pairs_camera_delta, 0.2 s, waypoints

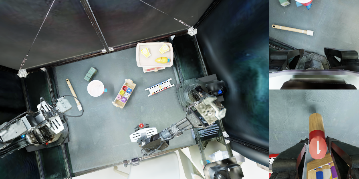R 41 220 907, -6 -19 98, -96 27 -1, 25. L -360 127 740, 8 3 100, 61 79 -7, 45. Camera 1002, 0 -9 -100

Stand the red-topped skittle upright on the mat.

R: position x=-4 y=+0 z=+1 rotation rx=+3.2 ry=-1.9 rz=+0.1 grip=-25 | L: position x=+0 y=+0 z=+1 rotation rx=+0.1 ry=+0.3 rz=+0.2 grip=+1
